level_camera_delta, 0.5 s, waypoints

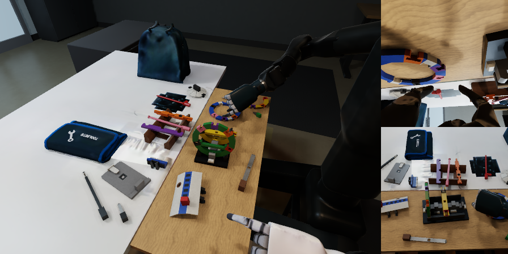R 143 523 727, -61 72 34, -52 -4 -85, 35, tips 9 88 177, 9 143 190, -6 89 119, -24 94 123, -44 99 121. L 102 422 221, -61 49 62, -71 -69 -15, 64, tips -14 87 177, -13 172 180, 3 103 116, 23 104 115, 41 111 118. Camera 570, 0 63 77, 100 0 0

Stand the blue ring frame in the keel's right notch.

R476538523504500499497t500500500i500500500r500500500 L500500500500500500502t500501500i500499500
